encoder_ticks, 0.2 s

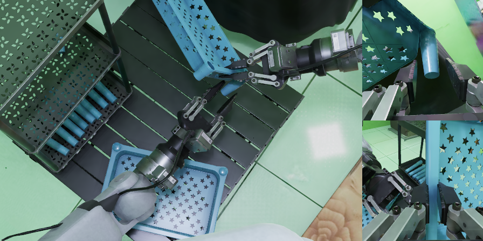R joints 26 19 -92 98 60 26 -43, 409 -117 320, 13 92 -38, 99 -8 14, 12. L joints 54 -59 32 -95 9 -17 -15, 398 -129 230, 63 -78 3, -68 -56 -47, 34. Camera 102 25 1334, 22 -4 -97, -19 -98 0
2349,2266,1001,3159,2725,2344,1559,12,2664,1378,2416,971,2146,1850,1880,34

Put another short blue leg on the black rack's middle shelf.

2349,2266,1001,3159,2725,2344,1559,0,2664,1380,2416,970,2144,1850,1882,0
